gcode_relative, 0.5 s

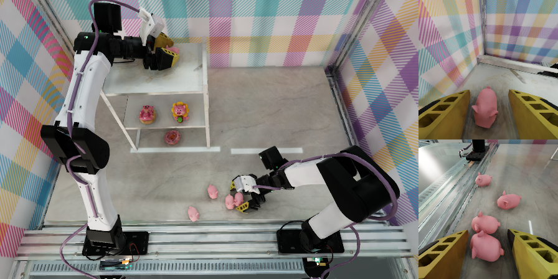R 140 -83 20, -23 82 -53, 97 25 -2, 62. L 481 109 358, 31 -89 -35, -94 -33 2, 59. Camera -107 1 854, 50 1 -87, -1 -100 -1

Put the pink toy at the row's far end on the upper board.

T1 G91 G1 X0.1 Y-0.4 Z0.0 A0.1 B0.2 C0.1 S35.5
T2 G91 G1 X-27.1 Y32.9 Z8.2 A0.9 B1.8 C16.5 S59.6
